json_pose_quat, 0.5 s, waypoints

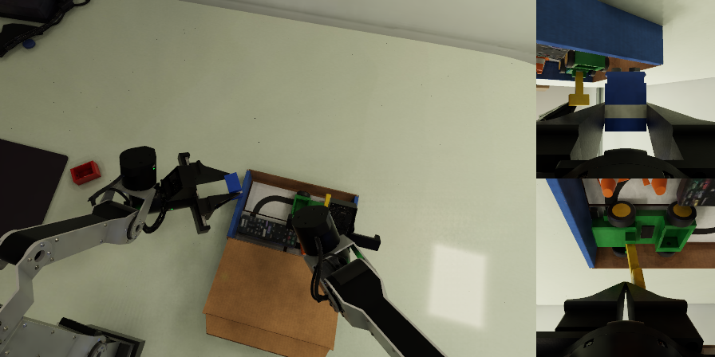R 361 -77 108, 72 0 -70, 1 100 0, 0. L 361 133 110, 49 -78 -40, 84 54 -1, 38. Camera 155 0 771, 34 9 -94, 24 -97 -1
{"right": {"position": [0.361, -0.077, 0.108], "rotation": [0.388, 0.004, 0.922, 0.001], "gripper": 0.000}, "left": {"position": [0.361, 0.133, 0.110], "rotation": [0.480, 0.400, 0.734, -0.267], "gripper": 0.038}}

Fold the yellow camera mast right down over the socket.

{"right": {"position": [0.360, -0.032, 0.089], "rotation": [0.386, 0.000, 0.923, 0.001]}, "left": {"position": [0.358, 0.194, 0.110], "rotation": [0.514, 0.293, 0.782, -0.196], "gripper": 0.015}}
